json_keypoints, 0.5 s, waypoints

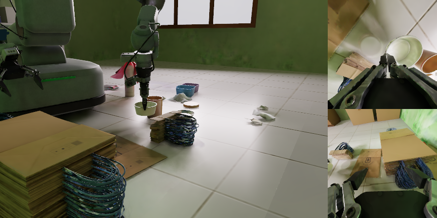R 294 -201 227, 79 14 -59, 15 -99 -3, 101. L 369 227 100, -11 9 -99, -76 63 14, 3. Camera 1167 -427 413, -69 66 -29, 69 72 0
{"right": {"points": [198.5, -217.5, 297.8, 284.8, -141.1, 228.5, 302.7, -261.1, 224.8]}, "left": {"points": [382.4, 216.7, 218.6, 360.3, 234.6, 101.5, 378.0, 220.0, 98.2]}}

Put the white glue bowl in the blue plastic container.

{"left": {"points": [360.5, 246.4, 274.6, 342.2, 266.1, 157.2, 355.5, 251.5, 154.4]}}
